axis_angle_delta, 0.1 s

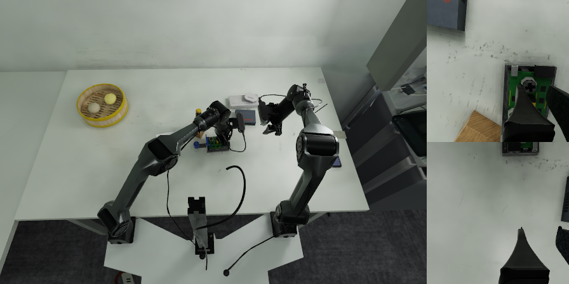R 363 -261 115, 0 34 -94, 100 7 3, 38. L 352 -91 60, 11 -12 -99, -99 -7 -10, 28. Camera -189 -16 972, 49 -3 -87, -3 -100 1

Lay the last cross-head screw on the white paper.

right position: 0.0 0.0 0.0; rotation: -0.28 -0.95 0.15 0.1; gripper: 3.8
left position: 0.2 0.0 -1.0; rotation: 0.99 0.15 0.00 0.6; gripper: 3.0
